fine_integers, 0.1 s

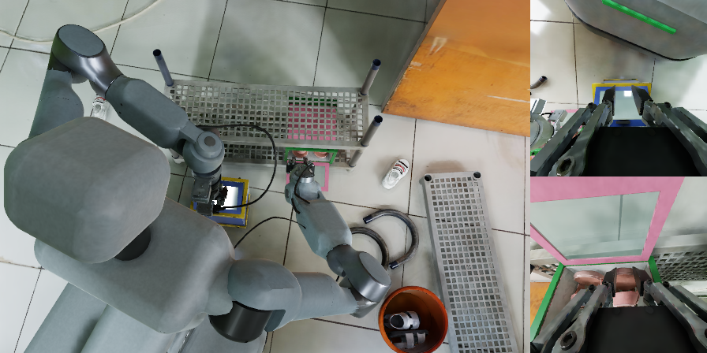R 506 -119 71, 58 26 -77, -41 91 1, 29. L 181 14 277, -22 -9 -97, -35 94 0, 28. Camera 1 -248 1521, 26 13 -96, 46 -89 0
50610,-11944,7145,-5127,24112,1916,2931,18085,1435,27691,5160,-28572,657,2808

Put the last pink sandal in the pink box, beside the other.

50996,-11967,7222,-5111,24006,1910,2820,18097,1442,27685,5155,-28591,658,2766
